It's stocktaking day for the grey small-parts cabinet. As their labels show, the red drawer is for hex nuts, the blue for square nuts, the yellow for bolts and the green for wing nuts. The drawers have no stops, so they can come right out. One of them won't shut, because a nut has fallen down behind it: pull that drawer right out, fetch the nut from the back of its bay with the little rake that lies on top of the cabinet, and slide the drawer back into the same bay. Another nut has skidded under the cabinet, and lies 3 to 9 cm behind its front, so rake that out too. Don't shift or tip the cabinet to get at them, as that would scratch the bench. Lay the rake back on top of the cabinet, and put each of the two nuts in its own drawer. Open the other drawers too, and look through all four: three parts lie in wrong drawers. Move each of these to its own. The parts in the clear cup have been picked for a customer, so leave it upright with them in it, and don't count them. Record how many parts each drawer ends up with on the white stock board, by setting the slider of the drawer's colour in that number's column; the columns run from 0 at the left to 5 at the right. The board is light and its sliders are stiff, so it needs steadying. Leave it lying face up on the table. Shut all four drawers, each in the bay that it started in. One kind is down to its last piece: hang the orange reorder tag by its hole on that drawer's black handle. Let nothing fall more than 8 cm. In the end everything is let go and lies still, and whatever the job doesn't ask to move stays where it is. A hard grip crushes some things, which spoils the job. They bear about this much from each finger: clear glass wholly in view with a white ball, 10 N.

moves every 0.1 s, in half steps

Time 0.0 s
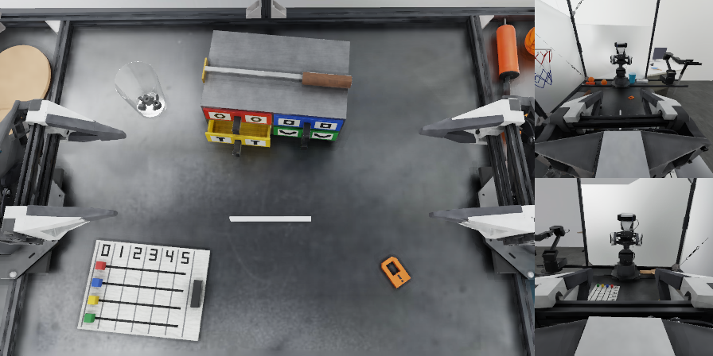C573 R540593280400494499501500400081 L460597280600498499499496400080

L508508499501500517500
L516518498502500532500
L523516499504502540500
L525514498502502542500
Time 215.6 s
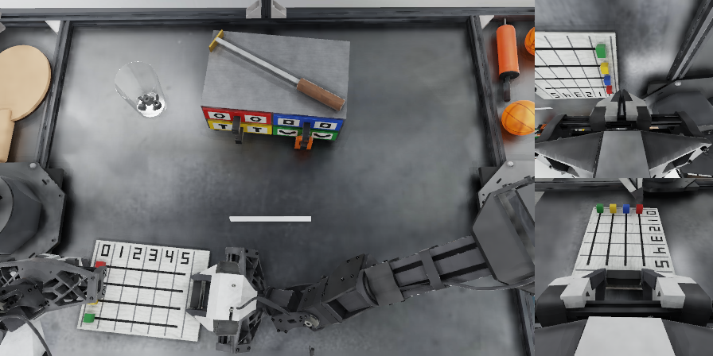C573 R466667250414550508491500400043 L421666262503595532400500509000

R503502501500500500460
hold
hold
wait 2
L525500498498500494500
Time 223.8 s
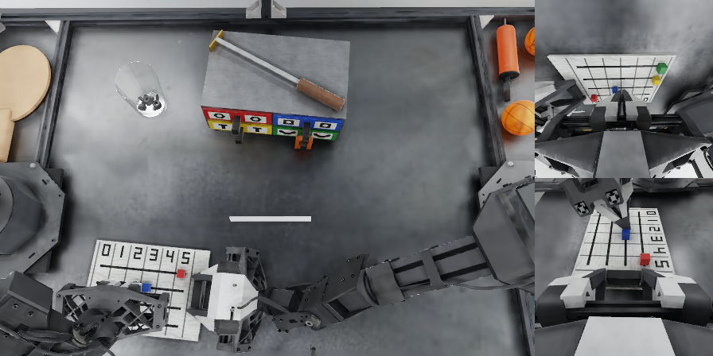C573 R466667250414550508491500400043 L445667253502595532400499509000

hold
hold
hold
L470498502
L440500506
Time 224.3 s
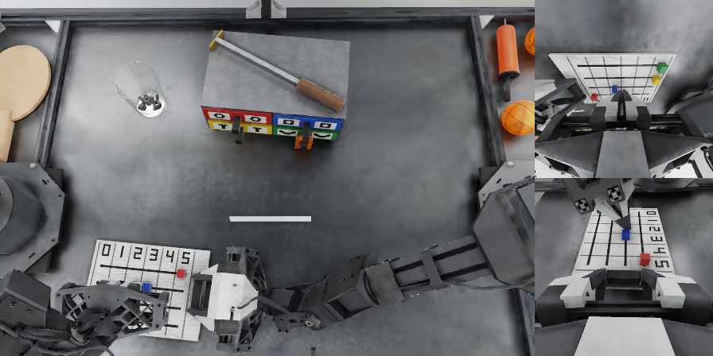C573 R466667250414550508491500400043 L445666253503595531400500509000

L413502510
L431504507
L430504508
L418506510
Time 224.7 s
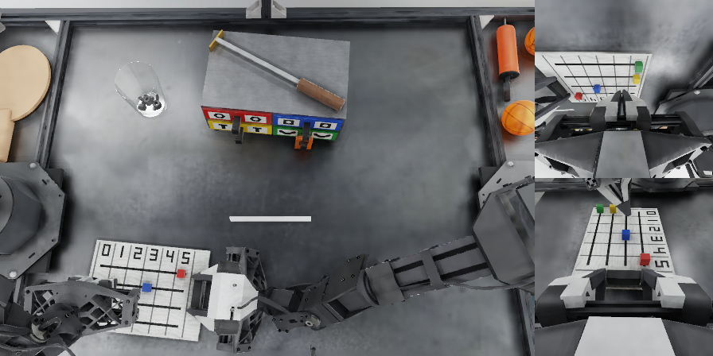C573 R466667250414550508491500400043 L433666254504595531400502508000

L402506510
L426506509
L447506483
L458508457504500505500
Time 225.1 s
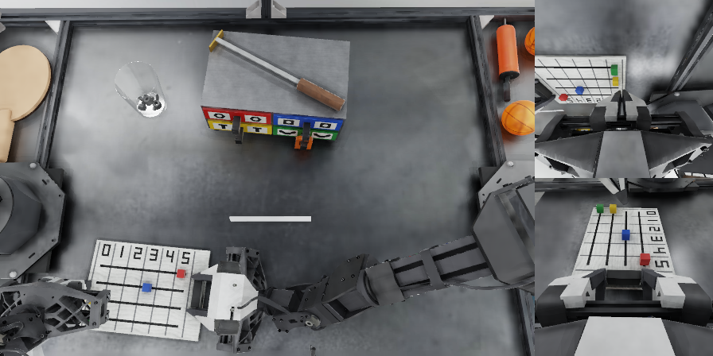C573 R466667250414550508491500400043 L424666252505595530400502509000

L468508464502502506500
L480506482
L488506498
L491504499
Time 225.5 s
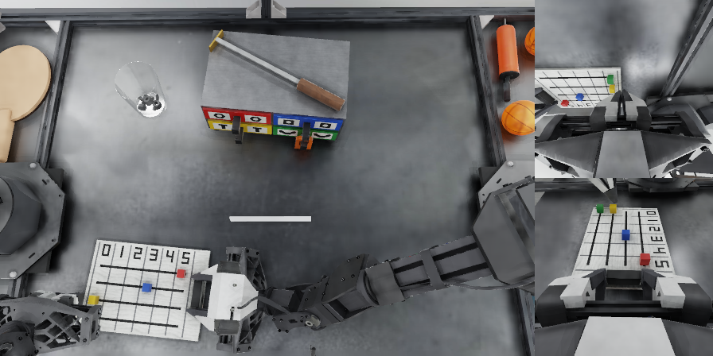C573 R466667250414550508491500400043 L422666248504595530401502510000

L490504502
L491504504
L515504500
L540504496
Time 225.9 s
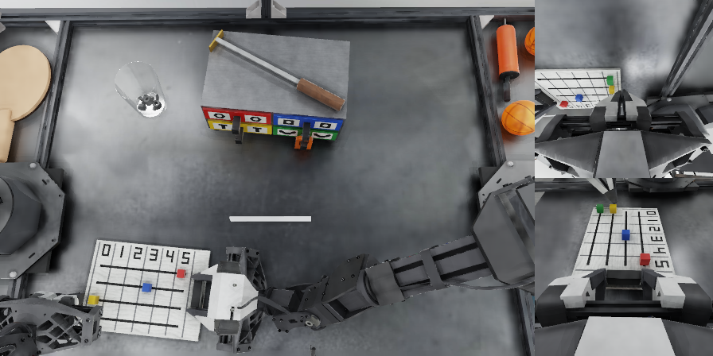C573 R466667250414550508491500400043 L423666248503595531400500510000

L554502495
L553500497
L547500498
L530500500
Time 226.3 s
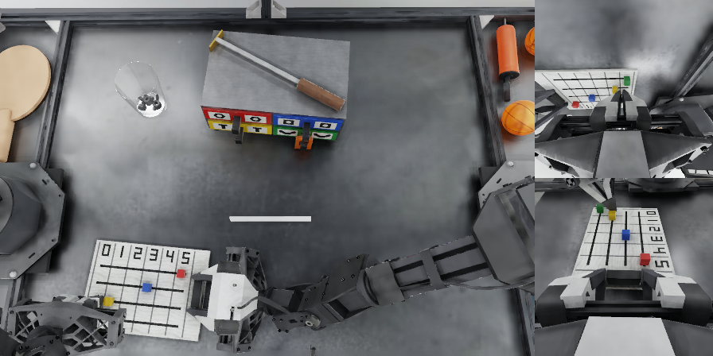C573 R466667250414550508491500400043 L430667247502595531400499509000

L526498500
L526498500
L526498500
L525498498
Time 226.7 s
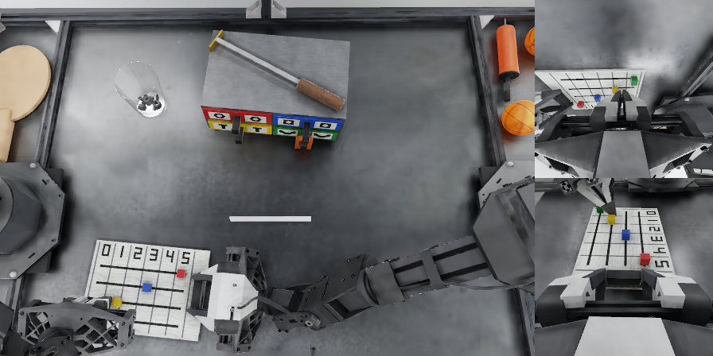C573 R466667250414550508491500400043 L434667247502595531400499509000

L523498499
L522500500
L522498500
L517498499
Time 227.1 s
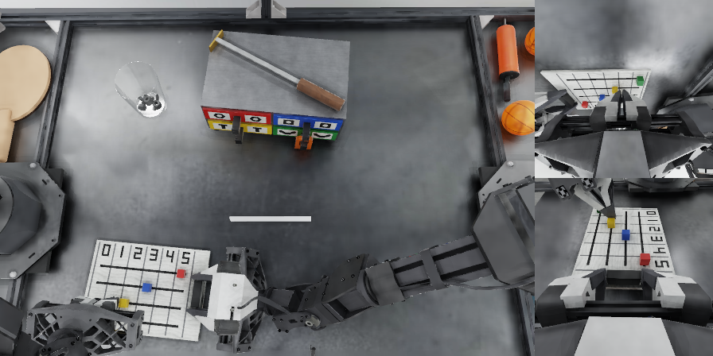C573 R466667250414550508491500400043 L436667247502595531400499509000

L512498502
L508498503
L507498501
L505498502
L505498502
L507498501
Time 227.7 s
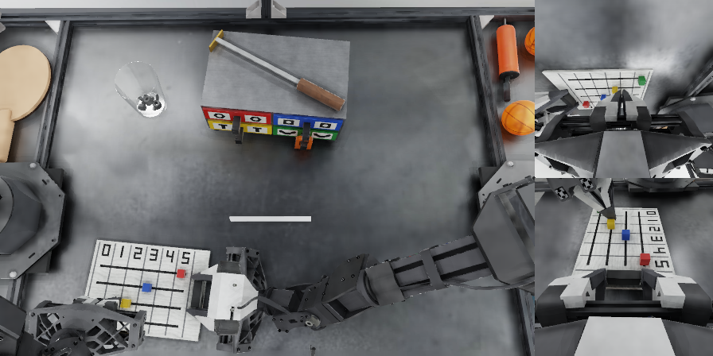C573 R466667250414550508491500400043 L437667247502595531400499509000

L505498502
hold
hold
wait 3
L468500502
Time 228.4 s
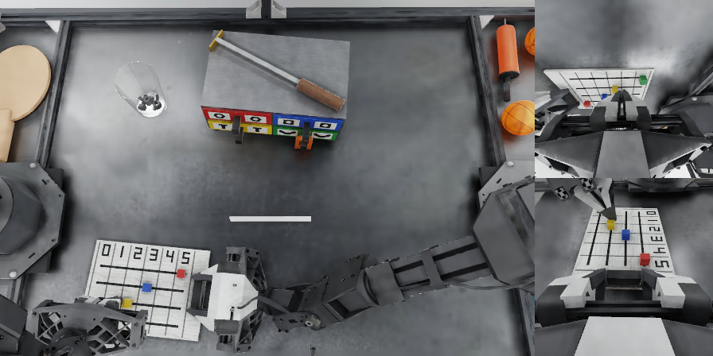C573 R466667250414550508491500400043 L437667247502595531400500509000

L440500506
L427502507
L416504502
L409504501
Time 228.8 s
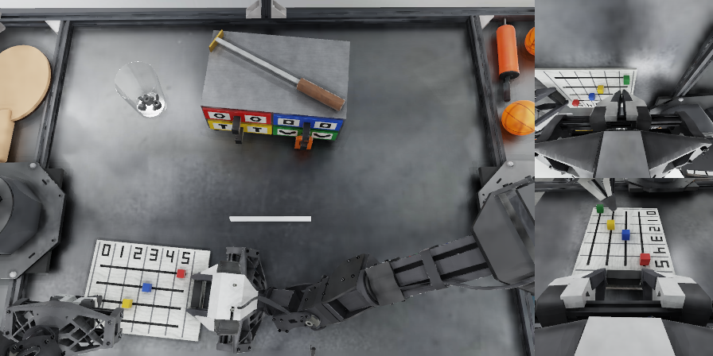C573 R466667250414550508491500400043 L428666247504595530400501509000

L428504500
L453504481
L472506464
L480506467
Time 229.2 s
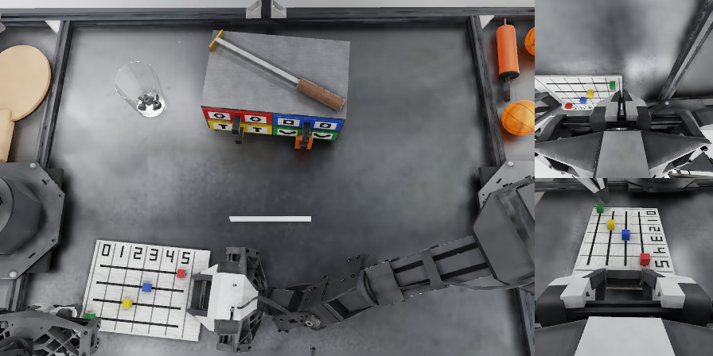C573 R466667250414550508491500400043 L422666243504595530400501509000

L485504480
L487504495
L488504498
L488506498
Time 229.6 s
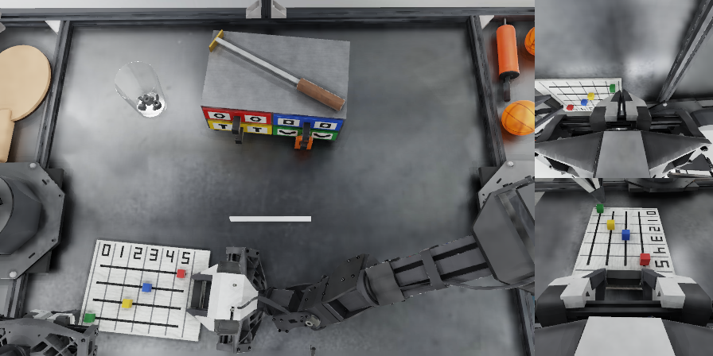C573 R466667250414550508491500400043 L421666242504595530400501509000

L488504498
L491504499
L511502500
L527502497
